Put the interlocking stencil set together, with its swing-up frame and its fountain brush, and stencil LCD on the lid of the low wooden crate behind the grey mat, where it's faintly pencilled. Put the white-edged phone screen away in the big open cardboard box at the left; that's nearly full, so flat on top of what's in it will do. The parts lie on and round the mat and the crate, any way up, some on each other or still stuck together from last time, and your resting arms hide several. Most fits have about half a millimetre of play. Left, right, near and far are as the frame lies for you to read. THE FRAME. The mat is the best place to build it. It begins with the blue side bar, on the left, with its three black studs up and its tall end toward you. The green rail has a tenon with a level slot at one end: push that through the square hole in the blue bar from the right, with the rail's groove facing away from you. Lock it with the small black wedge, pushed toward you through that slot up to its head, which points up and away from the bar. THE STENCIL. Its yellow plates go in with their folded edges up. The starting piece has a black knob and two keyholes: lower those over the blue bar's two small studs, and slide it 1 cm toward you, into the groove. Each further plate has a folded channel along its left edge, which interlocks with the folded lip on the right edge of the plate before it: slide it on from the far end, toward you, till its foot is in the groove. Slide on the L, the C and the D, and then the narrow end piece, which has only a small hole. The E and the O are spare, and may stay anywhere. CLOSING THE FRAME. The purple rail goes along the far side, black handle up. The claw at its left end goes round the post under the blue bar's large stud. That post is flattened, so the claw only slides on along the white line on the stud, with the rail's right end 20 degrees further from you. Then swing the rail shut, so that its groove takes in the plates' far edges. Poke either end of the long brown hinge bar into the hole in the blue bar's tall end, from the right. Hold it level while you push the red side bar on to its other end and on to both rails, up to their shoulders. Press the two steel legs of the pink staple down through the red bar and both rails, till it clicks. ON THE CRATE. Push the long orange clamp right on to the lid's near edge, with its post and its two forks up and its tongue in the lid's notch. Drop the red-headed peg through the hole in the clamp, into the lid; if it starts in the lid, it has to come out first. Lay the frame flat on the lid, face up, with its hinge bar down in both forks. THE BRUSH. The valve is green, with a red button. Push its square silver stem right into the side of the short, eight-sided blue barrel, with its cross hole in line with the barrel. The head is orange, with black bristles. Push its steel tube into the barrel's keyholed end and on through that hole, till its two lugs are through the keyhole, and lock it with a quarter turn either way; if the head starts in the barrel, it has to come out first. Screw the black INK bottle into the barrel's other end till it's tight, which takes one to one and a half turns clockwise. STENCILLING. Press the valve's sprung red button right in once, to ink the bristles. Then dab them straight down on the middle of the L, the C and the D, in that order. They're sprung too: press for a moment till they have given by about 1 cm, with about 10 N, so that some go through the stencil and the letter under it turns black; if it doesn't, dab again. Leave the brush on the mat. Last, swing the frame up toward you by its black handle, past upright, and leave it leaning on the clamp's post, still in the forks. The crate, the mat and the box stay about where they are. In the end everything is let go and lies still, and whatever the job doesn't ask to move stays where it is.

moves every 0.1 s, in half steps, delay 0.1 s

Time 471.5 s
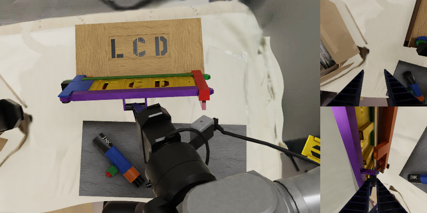C584 R487645265469571563507568427015e578594229 L422656259495598520597500526044e380576203

R495472572
R497480556
R500490552
R497494564502500500490
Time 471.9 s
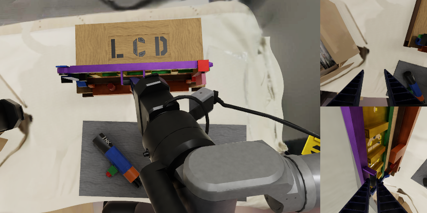C584 R486641277469570564507569428015e578589232 L422656259495598520597500526044e380576203

R499496554
R500504552
R495510562
R498510550
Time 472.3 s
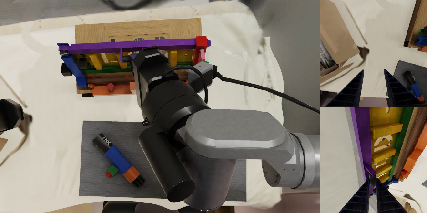C584 R485641289469569565507570429015e577587233 L422656259495598520597500526044e380576203

R498516546
R495526556
R498522544
R498528540
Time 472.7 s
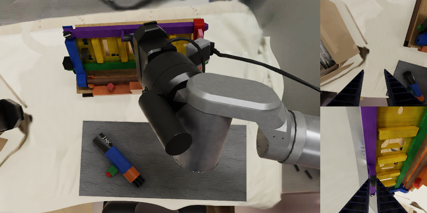C584 R486645301469570565507570428015e573587235 L422656259495598520597500526044e380576203

R494538548502498500490
R496530538
R496534534
R496546540
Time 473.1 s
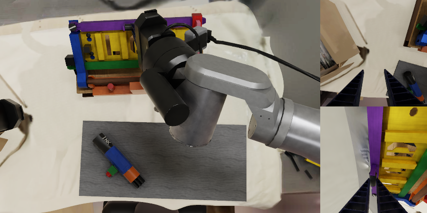C584 R485651308469569565507570429015e570589235 L422656259495598520597500526044e380576203

R497538530
R497534520
R495534520
R497532516
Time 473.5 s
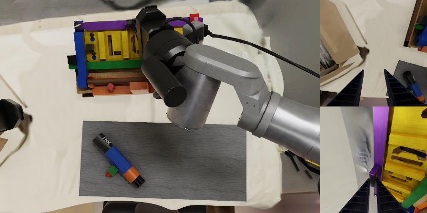C584 R485660314469569565507570429015e565592235 L422656259495598520597500526044e380576203

R497524514
R496518510
R496514508
R496510508
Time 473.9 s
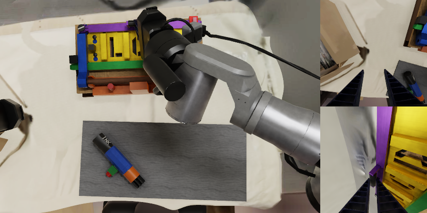C584 R486666316469570565507570429015e562594234 L422656259495598520597500526044e380576203

R496508506
R494504504
R494504504
R494506504
